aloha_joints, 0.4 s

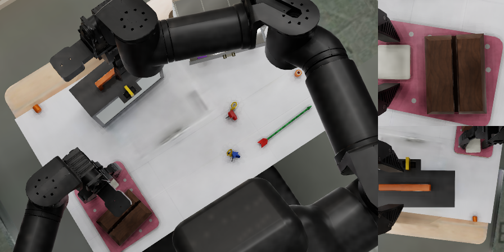R joints -80 -18 85 -86 -4 60 77, 510 -1 247, -1 11 -99, 99 15 0, 55. L joints -30 43 -56 -93 -52 -35 -77, 318 184 14, 0 0 -100, -19 98 0, 69. Camera 145 22 1338, 14 -9 -99, -54 -84 0
[-0.524, 0.746, -0.983, -1.624, -0.912, -0.615, -1.342, 0.64, -1.398, -0.318, 1.478, -1.495, -0.077, 1.045, 1.344, 0.51]

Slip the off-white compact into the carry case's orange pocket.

[-0.525, 0.740, -0.987, -1.612, -0.919, -0.619, -1.333, 0.63, -1.398, -0.318, 1.478, -1.495, -0.077, 1.045, 1.344, 0.52]
